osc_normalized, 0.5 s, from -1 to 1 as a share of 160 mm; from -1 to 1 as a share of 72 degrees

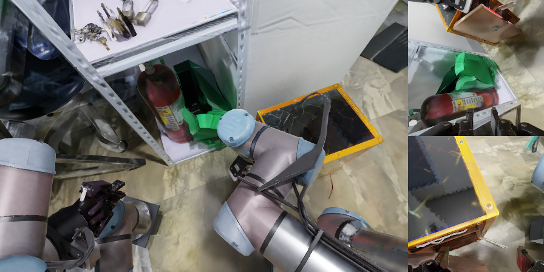R 276 -161 413, 9 -37 -93, -97 -23 0, 88. L 81 203 587, 70 -8 -71, -71 3 -71, 26. Camera 66 -81 1061, 37 22 -90, 26 -96 -13

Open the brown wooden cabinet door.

[-0.001, -0.002, -0.163, 0.000, 0.000, 0.000, -1.00, 0.000, 0.000, 0.000, 0.000, 0.000, 0.000, 0.42]
